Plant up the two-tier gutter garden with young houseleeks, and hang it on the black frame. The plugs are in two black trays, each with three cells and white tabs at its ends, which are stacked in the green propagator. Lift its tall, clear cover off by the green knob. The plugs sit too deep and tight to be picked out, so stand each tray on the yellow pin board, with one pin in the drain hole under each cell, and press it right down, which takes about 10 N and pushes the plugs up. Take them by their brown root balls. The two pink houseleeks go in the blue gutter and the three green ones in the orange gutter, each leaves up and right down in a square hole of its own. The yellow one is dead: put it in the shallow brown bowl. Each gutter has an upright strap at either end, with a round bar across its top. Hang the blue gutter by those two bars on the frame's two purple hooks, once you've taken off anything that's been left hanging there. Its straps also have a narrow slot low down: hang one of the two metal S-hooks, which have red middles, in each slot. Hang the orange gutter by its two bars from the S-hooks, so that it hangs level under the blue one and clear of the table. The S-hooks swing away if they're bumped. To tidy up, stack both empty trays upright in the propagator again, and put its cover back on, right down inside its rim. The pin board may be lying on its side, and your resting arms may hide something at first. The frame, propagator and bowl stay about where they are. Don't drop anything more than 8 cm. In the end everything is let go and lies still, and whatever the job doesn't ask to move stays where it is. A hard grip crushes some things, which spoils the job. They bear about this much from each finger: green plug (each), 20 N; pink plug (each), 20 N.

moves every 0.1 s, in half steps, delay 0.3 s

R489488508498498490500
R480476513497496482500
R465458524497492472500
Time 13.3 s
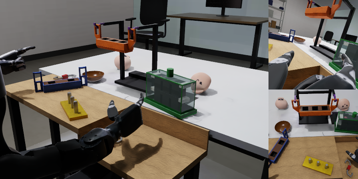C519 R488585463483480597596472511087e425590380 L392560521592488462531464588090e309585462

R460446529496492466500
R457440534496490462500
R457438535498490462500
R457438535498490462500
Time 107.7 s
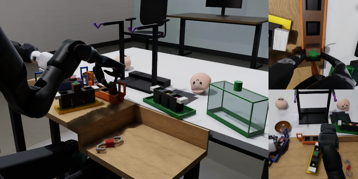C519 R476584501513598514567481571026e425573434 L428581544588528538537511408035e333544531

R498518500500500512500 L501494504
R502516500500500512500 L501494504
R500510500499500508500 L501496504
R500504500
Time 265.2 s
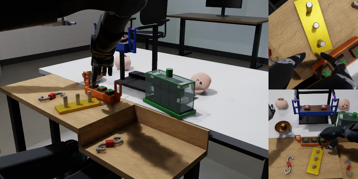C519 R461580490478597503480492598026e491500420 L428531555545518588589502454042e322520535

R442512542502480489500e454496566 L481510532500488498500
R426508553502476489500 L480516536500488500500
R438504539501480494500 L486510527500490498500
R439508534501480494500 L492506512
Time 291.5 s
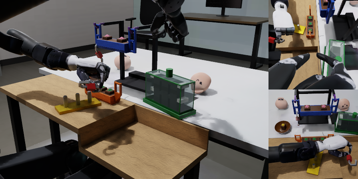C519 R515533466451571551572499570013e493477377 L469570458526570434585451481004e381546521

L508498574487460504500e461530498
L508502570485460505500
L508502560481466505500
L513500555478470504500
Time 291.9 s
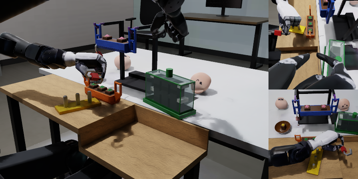C519 R515533466451571551572499570013e493477377 L471567471541563435587451507004e374550523

L519500543474476502500
L524502533468480501500
L528506522462484502500
L529506515460486501500
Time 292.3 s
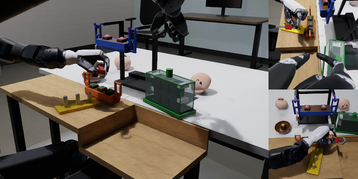C519 R515533466451571551572499570013e493477377 L474565482555556438583456533004e371554521

L531502513461486498500e518520477
L531502513461486498500e521514478
L533500515461488498500
L533496515461488496500
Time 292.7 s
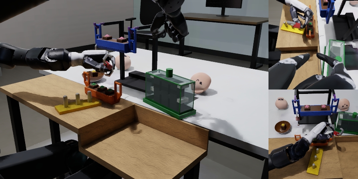C519 R515533466451571551572499570013e493477377 L479564488562540433578467552004e372559517

L533498515461486496500
L533502513461486498500
L521502503476492500500
L517502503482496499500e515498491
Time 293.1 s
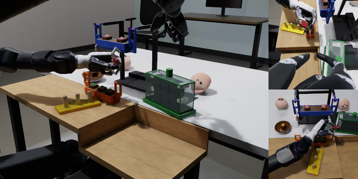C519 R515533466451571551572499570013e493477377 L485563492569521431573482566004e376562513

L516500510482494499500e515494495
L517500517484492499500
L513490508489496498500
L511494506493498497500
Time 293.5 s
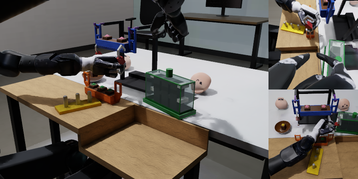C519 R515533466451571551572499570013e493477377 L489564494573509432569495573004e379564509

L510498509
L510498513496500499500
L510496513
L510494513496498499500
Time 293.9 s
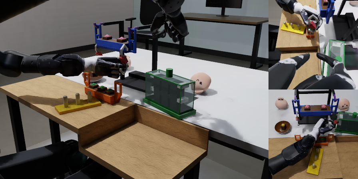C519 R515533466451571551572499570013e493477377 L491564496575504434566499575004e381563508

L507494507
L504496501e505492505
L502496500e503492506
L500494502
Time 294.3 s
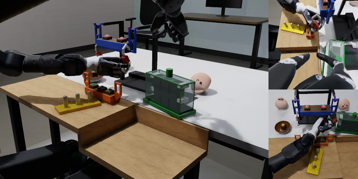C519 R515533466451571551572499570013e493477377 L493564498575503434566501575004e382563508

L499494506
L499496506
L501498504
hold
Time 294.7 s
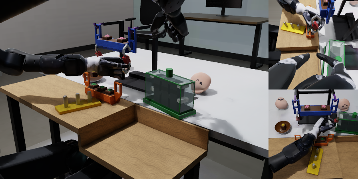C519 R515533466451571551572499570013e493477377 L493564497575502434566501575004e382562508

hold
hold
L503500506
L506500511
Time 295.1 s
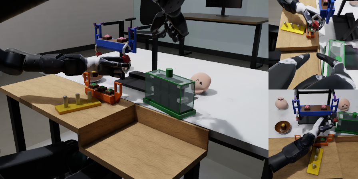C519 R515533466451571551572499570013e493477377 L493563498575502434566501575004e382562508

L506502513
L505500507
hold
hold
hold
